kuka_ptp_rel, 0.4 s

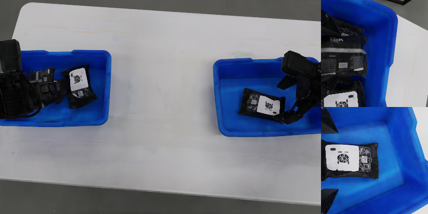R joints -38 -38 43 -62 11 15 71, 491 -289 48, 2 36 -93, 98 -19 -6, 97. L joints -12 46 -15 -89 81 49 40, 483 405 56, 46 14 -88, 27 -96 0, 69. Camera 142 24 883, 35 3 -94, 8 -100 0

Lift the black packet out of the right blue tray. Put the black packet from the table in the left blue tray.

R: PTP_REL {A1 -0.91, A2 3.72, A3 1.11, A4 7.09, A5 0.89, A6 -2.88, A7 -2.23}
L: GRIP(50.2)
